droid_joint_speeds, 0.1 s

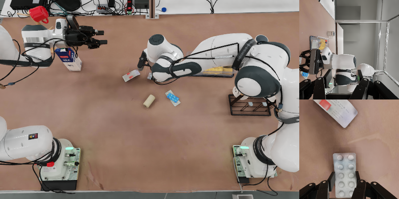R joints 37 45 14 -92 -13 135 -17, 454 -8 30, 1 -1 -100, 96 -28 1, 47. L joints 11 10 -13 -131 -89 94 51, 503 248 343, 2 -100 0, 0 0 100, 61. Camera -85 18 1038, 36 1 -93, 0 -100 -2

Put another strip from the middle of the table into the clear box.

[-0.29, -0.26, 0.11, -0.18, 0.08, -0.21, -0.32, 0.92, 0.00, 0.00, 0.00, 0.00, 0.00, 0.00, 0.00, 0.32]
